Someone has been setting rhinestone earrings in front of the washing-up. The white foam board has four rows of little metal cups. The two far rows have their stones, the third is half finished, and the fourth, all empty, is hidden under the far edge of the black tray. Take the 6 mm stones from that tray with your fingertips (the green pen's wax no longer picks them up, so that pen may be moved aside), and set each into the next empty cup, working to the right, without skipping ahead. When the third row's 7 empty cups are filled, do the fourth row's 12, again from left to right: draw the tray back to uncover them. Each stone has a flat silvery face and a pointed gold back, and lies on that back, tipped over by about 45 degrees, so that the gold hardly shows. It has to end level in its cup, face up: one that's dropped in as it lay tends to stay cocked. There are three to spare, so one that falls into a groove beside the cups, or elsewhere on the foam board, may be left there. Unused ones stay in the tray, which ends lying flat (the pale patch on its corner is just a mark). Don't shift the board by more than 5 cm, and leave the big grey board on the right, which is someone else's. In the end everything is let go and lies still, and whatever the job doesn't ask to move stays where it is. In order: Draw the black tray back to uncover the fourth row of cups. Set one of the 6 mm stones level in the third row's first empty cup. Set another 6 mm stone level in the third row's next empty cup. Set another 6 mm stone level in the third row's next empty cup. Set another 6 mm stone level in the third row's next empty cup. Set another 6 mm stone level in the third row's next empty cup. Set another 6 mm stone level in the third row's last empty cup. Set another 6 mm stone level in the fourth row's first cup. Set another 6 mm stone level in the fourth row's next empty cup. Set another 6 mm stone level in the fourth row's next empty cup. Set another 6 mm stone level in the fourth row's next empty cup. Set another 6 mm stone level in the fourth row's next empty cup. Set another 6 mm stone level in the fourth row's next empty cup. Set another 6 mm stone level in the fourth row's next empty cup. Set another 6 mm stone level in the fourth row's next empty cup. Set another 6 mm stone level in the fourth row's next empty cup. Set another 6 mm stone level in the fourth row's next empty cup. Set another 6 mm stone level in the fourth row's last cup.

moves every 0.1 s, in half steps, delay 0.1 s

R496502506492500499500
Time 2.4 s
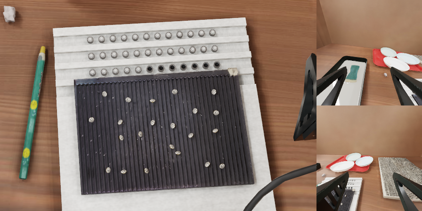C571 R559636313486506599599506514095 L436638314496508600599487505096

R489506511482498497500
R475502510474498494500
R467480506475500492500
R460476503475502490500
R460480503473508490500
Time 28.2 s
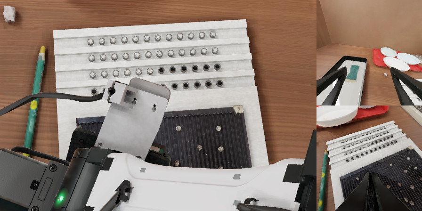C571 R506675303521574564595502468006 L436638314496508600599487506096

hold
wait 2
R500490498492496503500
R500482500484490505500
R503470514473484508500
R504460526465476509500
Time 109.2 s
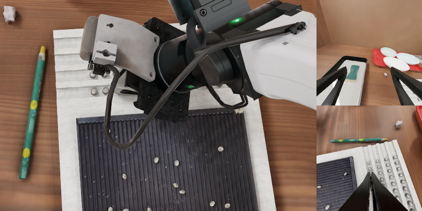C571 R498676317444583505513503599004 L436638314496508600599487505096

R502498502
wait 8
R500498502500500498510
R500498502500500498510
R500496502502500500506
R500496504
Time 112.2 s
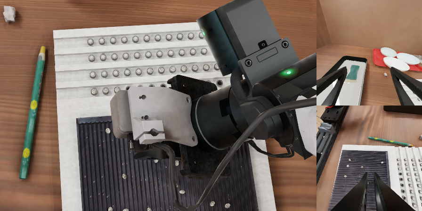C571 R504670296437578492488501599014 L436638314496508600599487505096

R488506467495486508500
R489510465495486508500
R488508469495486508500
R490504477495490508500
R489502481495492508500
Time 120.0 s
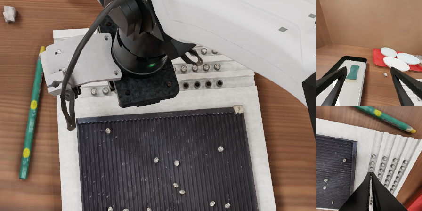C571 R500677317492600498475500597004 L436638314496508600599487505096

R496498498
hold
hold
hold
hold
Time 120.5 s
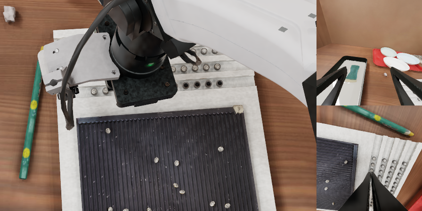C571 R500677317490600497476500597004 L436638314496508600599487505096

R502500502500500500514
R500500502500500500510
R500500500
hold
hold
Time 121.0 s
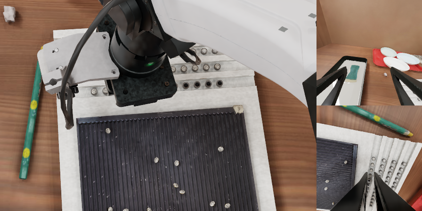C571 R499677317490599498476500597014 L436638314496508600599487505096

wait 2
R502490498500496496500
R502478498500490494500
R493464489505482492500
R486458479509476489500
R483466465511474489500
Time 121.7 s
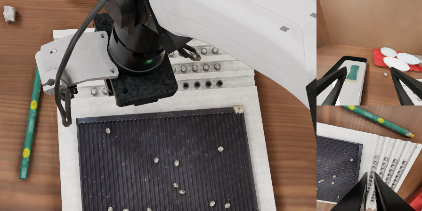C571 R499674314494600494472504596014 L436638314496508600599487505096

R482474469515478493500
R488474473514484495500
R496474478512488495500
R502480478510490495500
R505484482510492497500
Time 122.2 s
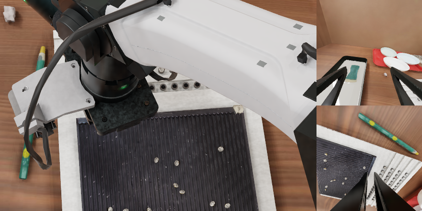C571 R495672307500600496461503592014 L436638314496508600599487505096

R507488484510494497500
R509494485508494495500
R511500485508494495500
R511502485508492495500
R513500489508494495500
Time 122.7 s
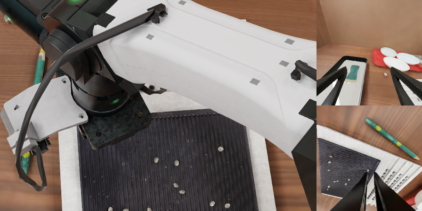C571 R494672304502600498456503590014 L436638314496508600599487505096

R508496497508496497500
R510494501508498499500
R510494501506498498500
R510494499506498500500
R510494501506498500500
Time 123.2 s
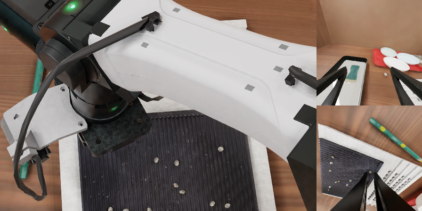C571 R494673303504600498455503589014 L436638314496508600599487505096

R508492501506498500500
R504492500
R502496500
hold
hold
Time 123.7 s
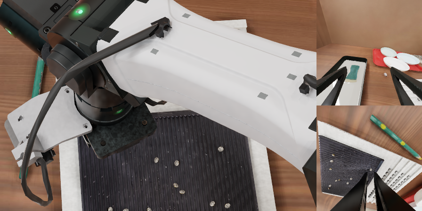C571 R495672303504600501455501589014 L436638314496508600599487505096

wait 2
R500508500
R500514500
R500518498
R500520498
R502522498
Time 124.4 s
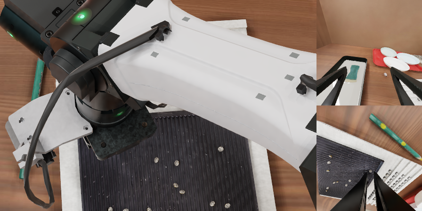C571 R495673303502600502455499589014 L436638314496508600599487505096

R502524498
R504522498
R504520498
R504518498
R504518496
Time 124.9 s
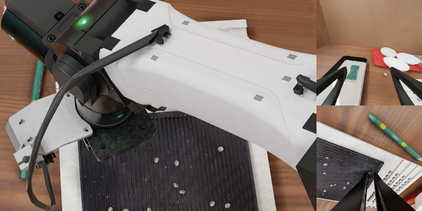C571 R494674303501600503455498589014 L436638314496508600599487505096

R504518496496500496500
R504516496496500496500
R504516498
R502514498
R502510498
hold
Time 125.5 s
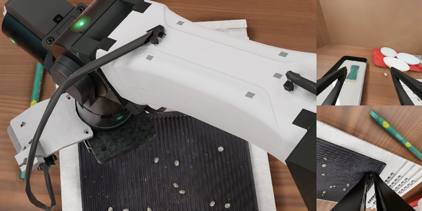C571 R495676303503600501455500589014 L436638314496508600599487505096

hold
hold
R500500500500500500491
R500500500500500500491
hold
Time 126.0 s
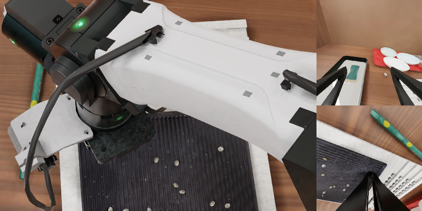C571 R495676303503600501455500589006 L436638314496508600599487505096

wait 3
R500492502495506508500
R500484502493510514500
R504470506488516525500
R507458513483522537500
R518452529483526545500
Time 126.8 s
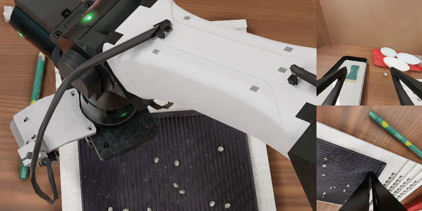C571 R496676303499600497458502591004 L436638314496508600599487505096

R519448542484524551500
R523460546484522551500
R521470542486518549500
R510474527489512541500
R503482516493508538500
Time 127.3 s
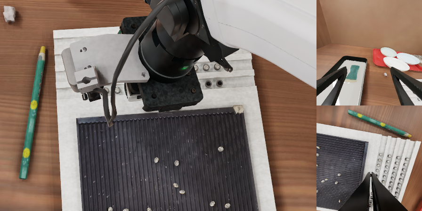C571 R503673314473596491476503597004 L436638314496508600599487505096

R499490512495506534500
R501494510494508530500
R501494508494506526500
R499494508494506524500
R500496502495504518500
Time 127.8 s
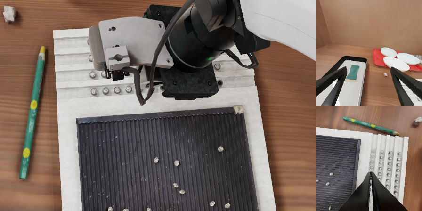C571 R504674318458590491482501598004 L436638314496508600599487505096

R498502500495506518500
R498506498495508520500
R500510496492510521500
R500506494491508519500
R498500494491506515500
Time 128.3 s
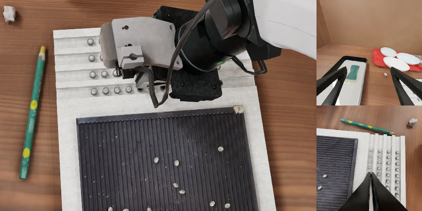C571 R505676318450586493484499599004 L436638314496508600599487505096

R496494496491506511500
R496494496493506508500
R498496496493504508500
R498496496494504506500
R500496498496504506500
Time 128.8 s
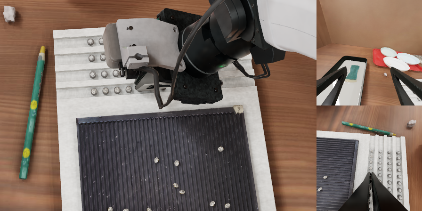C571 R504676318446584492485500599004 L436638314496508600599487505096

hold
hold
R498496502
R500498502
R500498504
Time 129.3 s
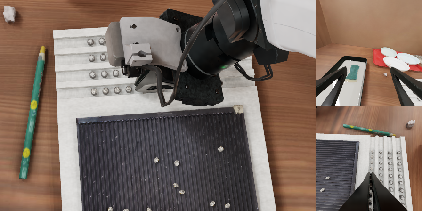C571 R504676317445583491487503599004 L436638314496508600599487505096

R500498502500500498510
R500498502500500498510
R500498502500500498506
hold
hold
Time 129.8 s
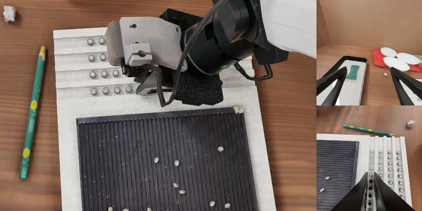C571 R504676318445583491487503599014 L436638314496508600599487505096

R500498504
R500486502502498502500
R500474500502494504500
R502462480504490506500
R501452466507486513500
R504452444509484515500
R508464420507482517500
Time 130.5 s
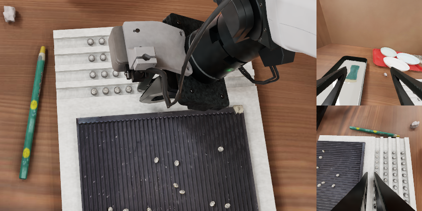C571 R506673313445582487485505599014 L436638314496508600599487505096

R510480423503484512500
R508488418503484512500
R506490414503484512500
R506490418503484512500
R499492428503484512500
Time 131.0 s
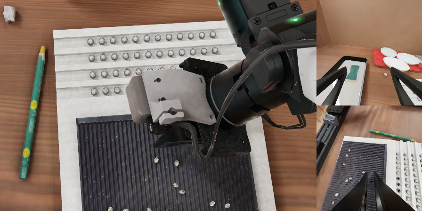C571 R509671298442579483479505598014 L436638314496508600599487505096

R499496436503486512500
R498498442503486510500
R498496452505488510500
R497494460505490508500
R497496466505490508500
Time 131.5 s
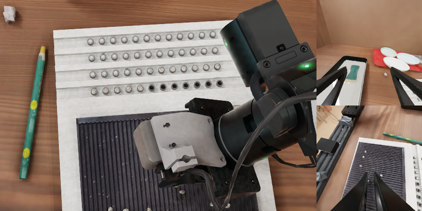C571 R510671288440577479474505596014 L436638314496508600599487505096

R494498469503490508500
R494500471503490508500
R492502471503490508500
R492502473503490508500
R492500473503490508500
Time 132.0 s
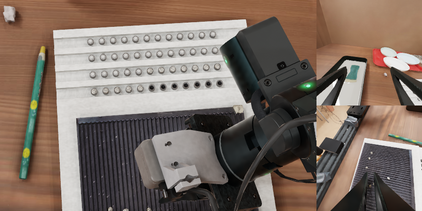C571 R510672284439576478471505596014 L436638314496508600599487505096

R494498479503492508500
R495496484504494506500
R495496488504494506500
R495496488504494506500
R495496488504494506500
R495496488504494506500
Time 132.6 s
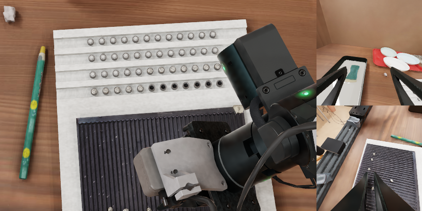C571 R510672282439575477470504595014 L436638314496508600599487505096

R497496490502496504500
R498498496
R498498498
hold
hold
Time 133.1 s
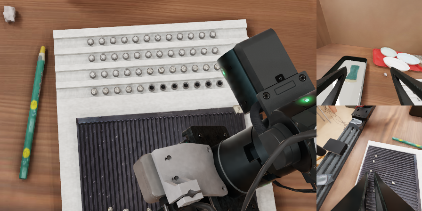C571 R509672281437574476468503595014 L436638314496508600599487505096

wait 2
R496506498
R492512497
R490514495
R492516495496502496500
R492520493494504496500
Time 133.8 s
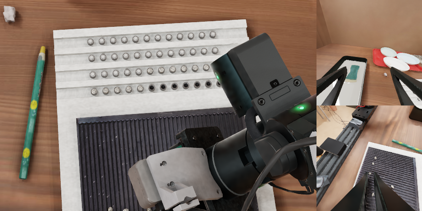C571 R507672281436574478466499594014 L436638314496508600599487505096

R494524494492504493500
R498522494491506491500
R502518496491506491500
R504514498493506491500
R506514500493506491500
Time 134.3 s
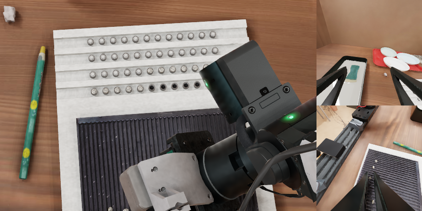C571 R505673280436573477465498594014 L436638314496508600599487505096

R506514500493506491500
R506514500495506492500
R506512502496504494500
R504508502
R502504500
